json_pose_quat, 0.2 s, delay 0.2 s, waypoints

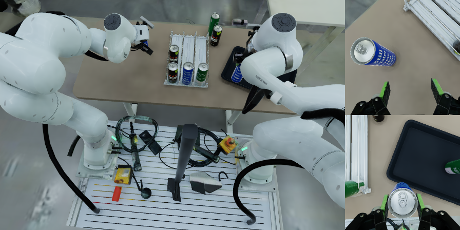R 330 -273 194, 34 0 -94, -1 -100 0, 54. L 476 229 99, 47 -17 -86, -55 -82 -14, 84. Camera -305 16 907, 43 3 -90, 8 -100 1
{"right": {"position": [0.330, -0.273, 0.194], "rotation": [0.001, 0.985, -0.004, 0.175], "gripper": 0.054}, "left": {"position": [0.476, 0.229, 0.099], "rotation": [0.007, 0.919, -0.297, 0.260], "gripper": 0.084}}

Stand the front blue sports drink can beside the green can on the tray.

{"right": {"position": [0.365, -0.328, 0.183], "rotation": [0.004, 0.985, -0.003, 0.175], "gripper": 0.013}}
